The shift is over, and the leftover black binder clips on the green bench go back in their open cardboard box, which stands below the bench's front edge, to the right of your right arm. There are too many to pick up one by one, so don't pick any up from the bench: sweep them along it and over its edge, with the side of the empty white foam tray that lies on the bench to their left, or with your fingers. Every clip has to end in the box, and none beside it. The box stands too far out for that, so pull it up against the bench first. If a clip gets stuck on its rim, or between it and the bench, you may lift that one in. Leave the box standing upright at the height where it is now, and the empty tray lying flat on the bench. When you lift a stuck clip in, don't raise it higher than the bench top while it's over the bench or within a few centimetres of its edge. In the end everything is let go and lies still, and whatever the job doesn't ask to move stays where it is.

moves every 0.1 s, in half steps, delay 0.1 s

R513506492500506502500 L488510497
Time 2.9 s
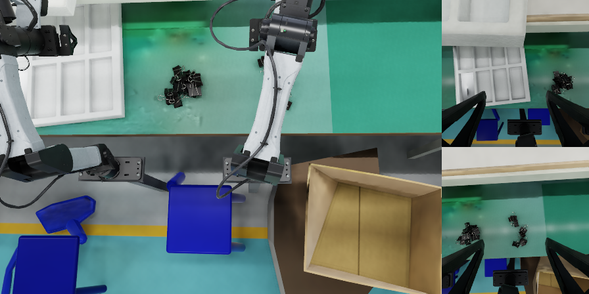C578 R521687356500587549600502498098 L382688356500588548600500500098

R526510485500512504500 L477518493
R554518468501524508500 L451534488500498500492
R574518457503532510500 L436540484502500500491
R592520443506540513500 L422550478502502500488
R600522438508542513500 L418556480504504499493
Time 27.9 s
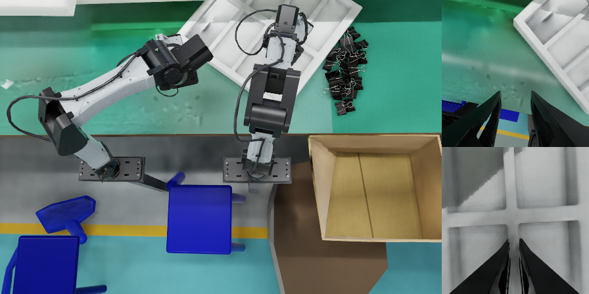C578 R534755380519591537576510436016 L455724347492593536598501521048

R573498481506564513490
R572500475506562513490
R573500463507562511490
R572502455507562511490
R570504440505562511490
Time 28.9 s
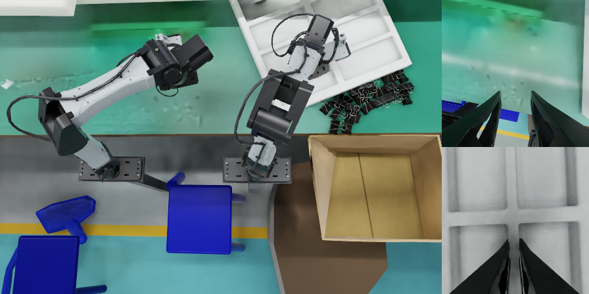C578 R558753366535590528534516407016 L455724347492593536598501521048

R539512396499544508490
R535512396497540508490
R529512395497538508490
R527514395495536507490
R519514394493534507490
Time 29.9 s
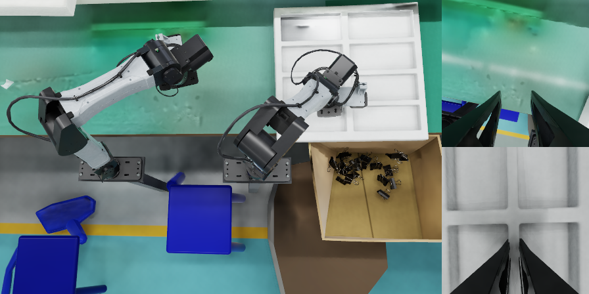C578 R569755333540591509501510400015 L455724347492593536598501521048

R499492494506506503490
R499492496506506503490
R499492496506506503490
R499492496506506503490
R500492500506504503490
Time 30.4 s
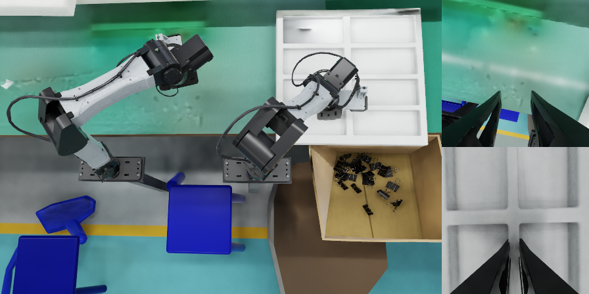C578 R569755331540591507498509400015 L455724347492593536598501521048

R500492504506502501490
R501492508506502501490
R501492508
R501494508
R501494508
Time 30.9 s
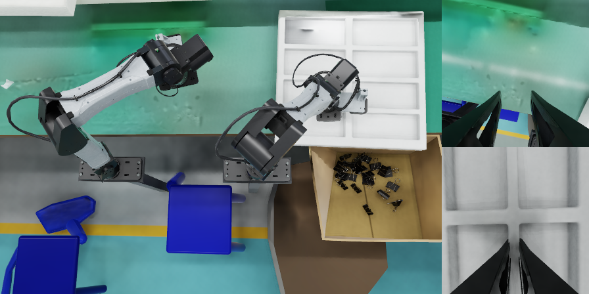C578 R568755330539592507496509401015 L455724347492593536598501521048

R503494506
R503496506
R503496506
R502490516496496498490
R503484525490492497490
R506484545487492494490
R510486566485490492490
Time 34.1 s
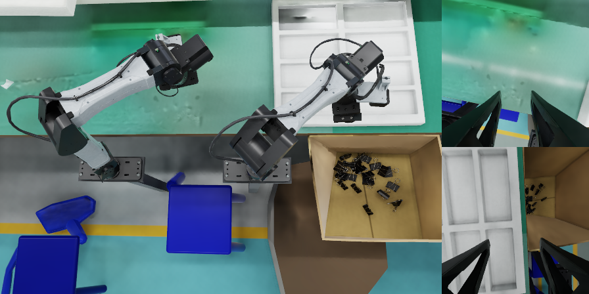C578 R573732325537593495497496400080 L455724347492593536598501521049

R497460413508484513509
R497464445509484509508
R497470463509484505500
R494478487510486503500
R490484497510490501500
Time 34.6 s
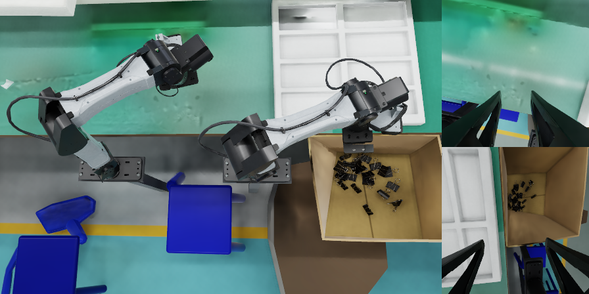C578 R574726305528596494499494400098 L455724347492593536598501521049

R491484505510492501500
R491484505510496499500
R492486503510498499500
R492488503510498499500
R492490503508498501500
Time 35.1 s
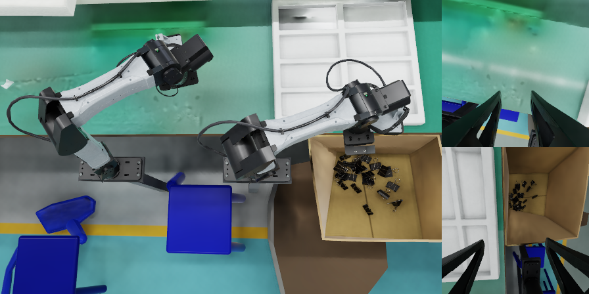C578 R574726304528596497503496400098 L455724347492593536598501521049

R494494503
R498498502
hold
hold
hold
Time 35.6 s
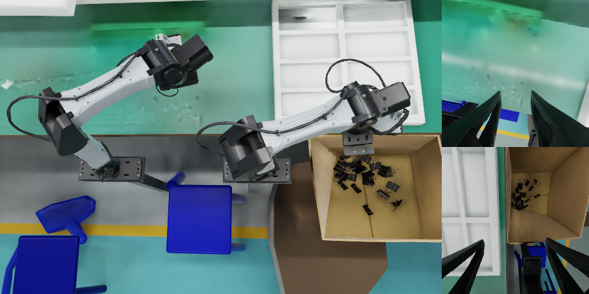C578 R573725305527596500504499400098 L455724347492593536598501521049

hold
hold
hold
hold
hold
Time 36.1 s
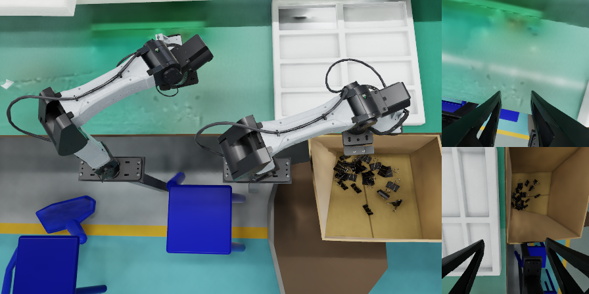C578 R573725305527596500504499400098 L455724347492593536598501521049

hold
hold
hold
hold
hold
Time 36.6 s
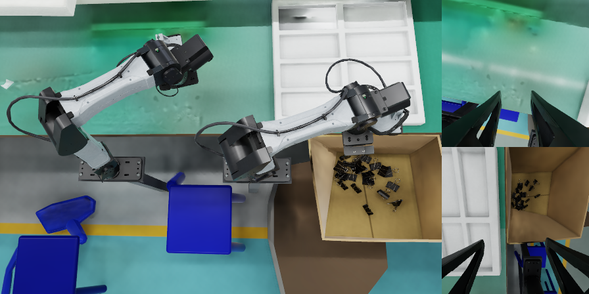C578 R573725305527596500504499400098 L455724347492593536598501521049

hold
hold
hold
hold
hold
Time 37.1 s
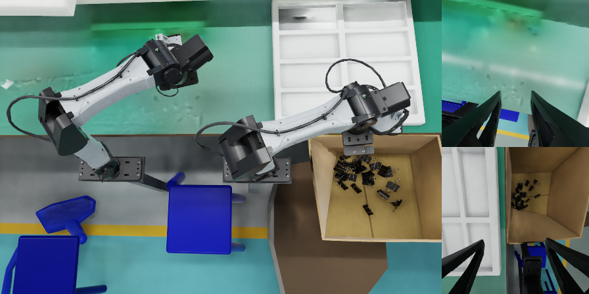C578 R573725305527596500504499400098 L455724347492593536598501521049

done
